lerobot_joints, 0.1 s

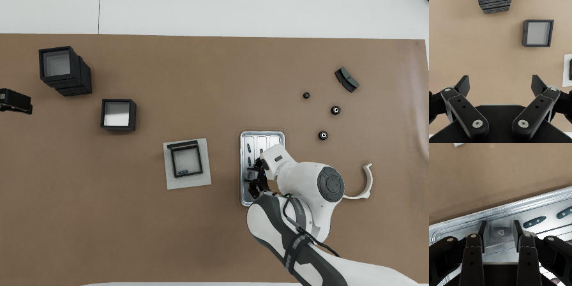R joints 30 8 -1 -140 40 159 -80, 458 -129 16, 9 33 -94, 96 -27 -1, 35. L joints 1 0 -3 -97 -1 101 1, 581 421 315, 3 -1 -100, 0 -100 1, 88. Camera 427 7 886, 15 -3 -99, 0 -100 3
{"right_j1.pos": 30.0, "right_j2.pos": 8.1, "right_j3.pos": -0.9, "right_j4.pos": -139.5, "right_j5.pos": 40.3, "right_j6.pos": 158.9, "right_j7.pos": -80.1, "right_grip.pos": 40, "left_j1.pos": 0.9, "left_j2.pos": 0.1, "left_j3.pos": -3.4, "left_j4.pos": -96.9, "left_j5.pos": -0.7, "left_j6.pos": 100.6, "left_j7.pos": 0.9, "left_grip.pos": 100}

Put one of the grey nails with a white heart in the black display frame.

{"right_j1.pos": 30.1, "right_j2.pos": 8.0, "right_j3.pos": -0.9, "right_j4.pos": -139.5, "right_j5.pos": 40.0, "right_j6.pos": 158.9, "right_j7.pos": -79.7, "right_grip.pos": 36, "left_j1.pos": 0.9, "left_j2.pos": 0.1, "left_j3.pos": -3.4, "left_j4.pos": -96.9, "left_j5.pos": -0.7, "left_j6.pos": 100.6, "left_j7.pos": 0.9, "left_grip.pos": 100}
